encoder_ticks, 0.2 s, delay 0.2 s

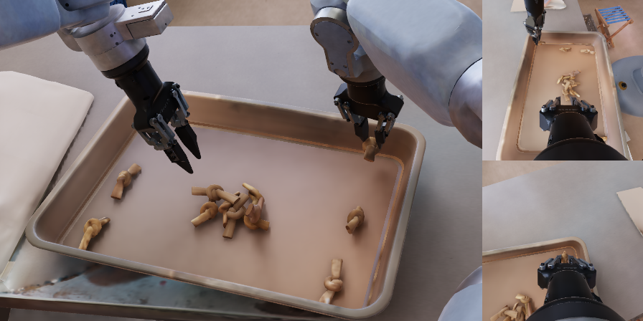R joints 25 64 -63 50 154 -35 68, 711 -251 59, 24 -12 -96, -43 -90 0, 20. L joints 139 87 -65 -37 -74 -1 68, 642 12 87, -8 -35 -93, -98 21 0, 30. Camera 0 -198 705, 71 15 -69, 11 -99 -11
2331,2780,1328,2612,3795,1648,2817,20,3630,3039,1306,1631,1201,2042,2824,30

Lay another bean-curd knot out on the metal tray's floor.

2327,2781,1336,2611,3793,1646,2822,18,3630,3038,1307,1630,1203,2045,2821,30
